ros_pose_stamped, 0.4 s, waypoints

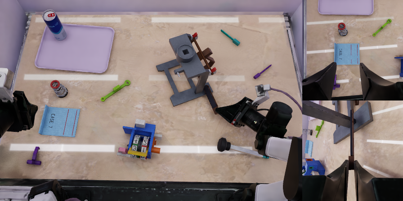R 312 -233 50, 71 62 -34, 16 -60 -78, 9. L 228 336 286, 82 -5 -57, -6 -100 0, 40. Camera 1 -10 907, 37 3 -93, 2 -100 -2
right_pose: {position: {x: 0.3119, y: -0.2326, z: 0.0499}, orientation: {x: -0.810, y: 0.105, z: -0.379, w: 0.435}}
right_gripper: {position: 0.0094}
left_pose: {position: {x: 0.2282, y: 0.3361, z: 0.2862}, orientation: {x: 0.886, y: -0.027, z: 0.462, w: 0.013}}
left_gripper: {position: 0.0404}

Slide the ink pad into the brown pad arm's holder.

right_pose: {position: {x: 0.3274, y: -0.2304, z: 0.0498}, orientation: {x: -0.808, y: 0.082, z: -0.376, w: 0.447}}
right_gripper: {position: 0.0000}
left_pose: {position: {x: 0.2283, y: 0.3347, z: 0.2843}, orientation: {x: 0.887, y: -0.029, z: 0.460, w: 0.015}}
